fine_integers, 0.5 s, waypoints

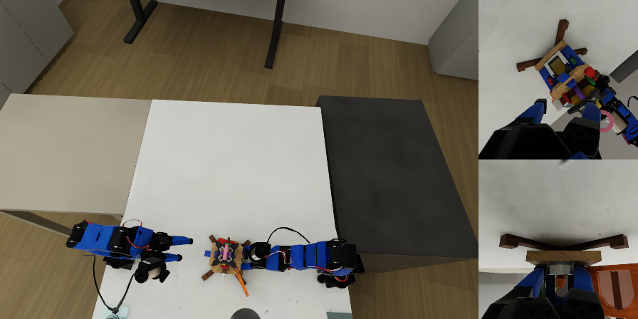R 4 -36 38, 3 81 -58, -100 4 0, 34. L -6 122 144, -4 -73 -68, 71 -51 49, 45. Camera -90 -19 824, 47 2 -88, 8 -100 2
430,-3587,3790,-16128,16762,8259,3384,-591,12208,14404,21942,8859,-4415,4547

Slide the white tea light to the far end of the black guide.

404,-6036,3754,-16113,16745,8275,3196,-591,12218,14670,21948,8878,-4417,4596
